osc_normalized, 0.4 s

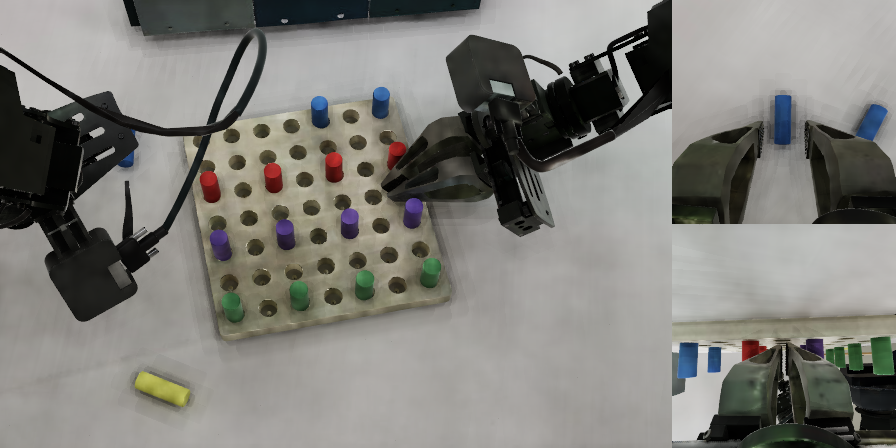R 342 -46 28, -16 82 -55, -98 -17 2, 2. L 354 243 30, 41 23 -88, 51 -86 1, 30. Camera -1 5 702, 42 0 -91, 0 -100 0

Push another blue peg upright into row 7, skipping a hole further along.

[0.002, 0.001, -0.001, 0.000, 0.000, 0.000, 0.95, -0.012, 0.003, -0.091, -0.002, -0.010, 0.007, 0.22]
